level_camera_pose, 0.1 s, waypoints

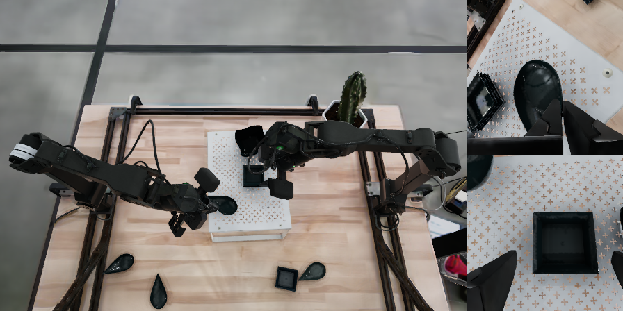R 81 821 341, -56 83 1, 2 0 100, 72. L -54 831 238, 68 73 4, -55 55 -63, 1. Camera 1040, 0 90 43, 100 0 0
R520705335444583501502500600072 L486708310568573504445555437001

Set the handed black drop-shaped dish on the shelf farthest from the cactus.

R520702330443582501503501600074 L491707309565576501440552440000
